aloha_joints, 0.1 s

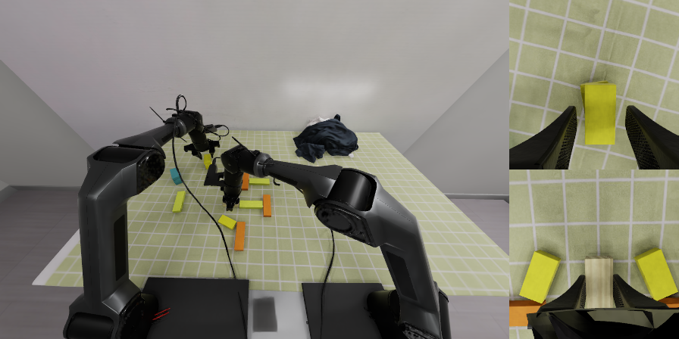R joints 52 133 -112 7 63 -39, 299 112 30, 1 18 -98, 100 -4 0, 29. L joints -5 132 -114 2 60 -21, 524 246 59, 26 5 -96, 21 -98 1, 44. Camera 16 28 504, 68 -1 -73, -1 -100 1
[-0.089, 2.300, -1.987, 0.043, 1.055, -0.371, 0.44, 0.904, 2.315, -1.949, 0.114, 1.097, -0.679, 0.29]

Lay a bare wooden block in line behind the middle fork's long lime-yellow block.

[-0.093, 2.317, -1.982, 0.044, 1.046, -0.373, 0.44, 0.900, 2.326, -1.932, 0.114, 1.070, -0.681, 0.00]
